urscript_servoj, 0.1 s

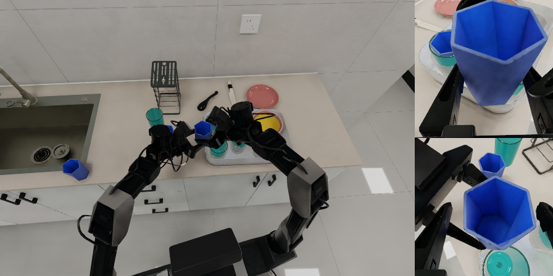R joints 20 103 -95 24 24 -16, 402 -122 226, 58 67 -46, 76 -65 1, 84. L joints -40 130 -113 -1 -29 11, 404 -117 186, 30 -92 -24, -95 -31 0, 59. Camera -3 -3 869, 49 -16 -85, -28 -96 2
servoj([0.3538, 1.7973, -1.6645, 0.4199, 0.4189, -0.2843]) # right
rq_move(52) # right
servoj([-0.7000, 2.2612, -1.9733, -0.0158, -0.5093, 0.1924]) # left
rq_move(113) # left

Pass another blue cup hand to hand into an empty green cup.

servoj([0.3564, 1.8033, -1.6481, 0.3990, 0.4158, -0.2815]) # right
rq_move(153) # right
servoj([-0.7000, 2.2582, -1.9596, -0.0270, -0.5103, 0.1926]) # left
rq_move(211) # left
